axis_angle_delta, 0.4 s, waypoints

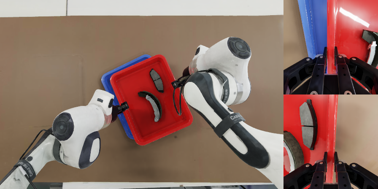R 563 -147 95, -13 30 -95, 40 -86 -32, 16. L 466 83 83, 16 -35 -92, 38 -84 38, 16. Camera 441 -4 865, 11 1 -99, -1 -100 -1

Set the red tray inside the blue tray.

right position: 2.7 5.2 -1.5; rotation: 0.34 0.65 0.68 1.5; gripper: 0.0
left position: 1.4 4.9 -0.4; rotation: -0.61 -0.22 0.76 2.2; gripper: 0.0
